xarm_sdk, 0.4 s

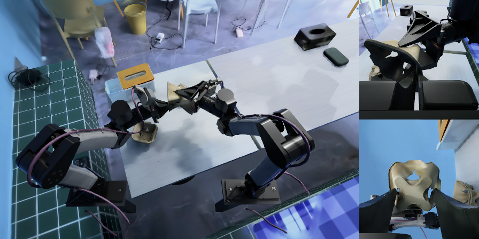R 329 -17 204, 57 82 -3, -3 -1 -100, 66. L 289 15 207, 46 -88 9, -89 -46 3, 2. Camera -142 -7 858, 49 -2 -87, -1 -100 1
right.set_servo_cartesian([328.7, -17.3, 204.1, -91.6, 0.9, -35.1])
right.set_gripper_position(640)
left.set_servo_cartesian([288.7, 14.6, 207.3, 15.1, -84.4, 102.1])
left.set_gripper_position(20)

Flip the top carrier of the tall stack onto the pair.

right.set_servo_cartesian([328.8, -17.4, 204.5, -91.6, 0.9, -35.1])
right.set_gripper_position(849)
left.set_servo_cartesian([288.4, 14.5, 208.6, 12.4, -83.7, 104.7])
left.set_gripper_position(0)
